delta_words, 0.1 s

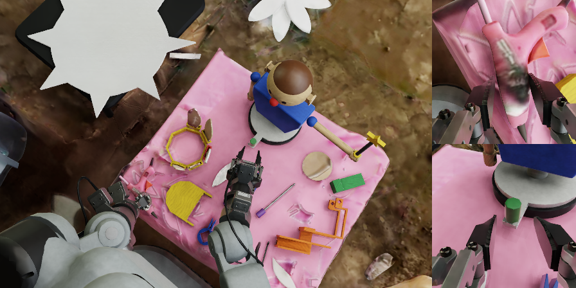R 97 1214 303, 23 51 83, 96 0 -27, 41. L -204 1246 173, 10 93 35, 84 -27 47, 33. Camera 1275, 0 97 26, 100 0 0

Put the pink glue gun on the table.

R right 0 tipaway 0 close 1 L right 1 down 6 tipaway 0 close 33
